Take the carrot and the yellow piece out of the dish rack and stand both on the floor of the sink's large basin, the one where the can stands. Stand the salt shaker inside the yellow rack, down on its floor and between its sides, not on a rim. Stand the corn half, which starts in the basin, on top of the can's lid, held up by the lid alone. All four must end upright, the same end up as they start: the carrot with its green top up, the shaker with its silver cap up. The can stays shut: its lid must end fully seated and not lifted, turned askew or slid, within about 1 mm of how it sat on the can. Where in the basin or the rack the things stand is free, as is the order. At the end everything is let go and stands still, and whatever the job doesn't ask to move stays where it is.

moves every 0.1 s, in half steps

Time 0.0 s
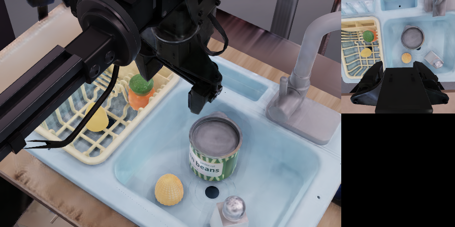C553 R503597332502599517424491564050

R488504507498508500487
R485512513496518500487
R472520524494524500493
R466522528492528501500
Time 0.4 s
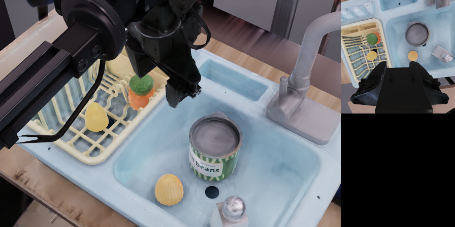C553 R498598335503599516435490576038

R462524531490528501500
R464526531490530501500
R464532531490530501500
R464532531492528501500
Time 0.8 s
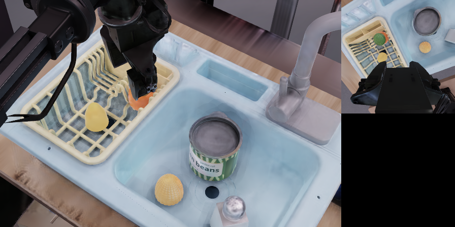C553 R491601340504599511455492589038

R464530535494528500500
R466530536494530502500
R466536534494528502500
R466542532494528502500
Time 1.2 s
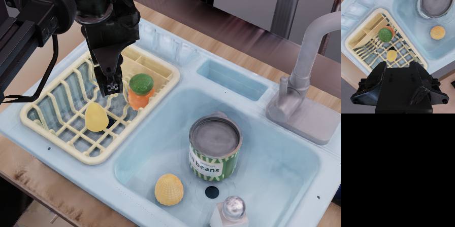C553 R483607345503600506477494597038

R470546526492526503500
R475548520492520503500
R481544513494516502500
R490532507494508502500
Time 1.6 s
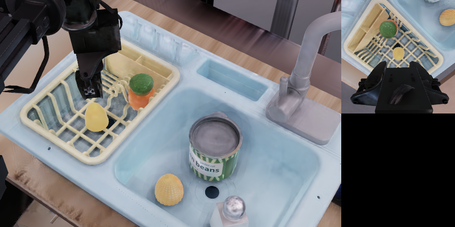C553 R479614349502600504491497600038

R496530504494506500500
R498530504496510500500
R498530504496508500500
R498526504496506502500
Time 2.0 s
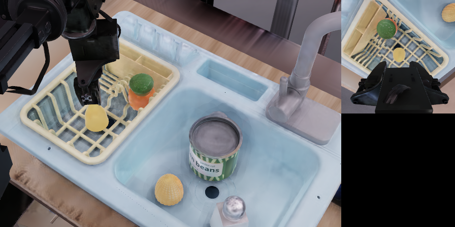C553 R478617349502600503496497600038

R498524504496506502500
R498526502496506500500
R498526502496508500500
R498522504496506500500
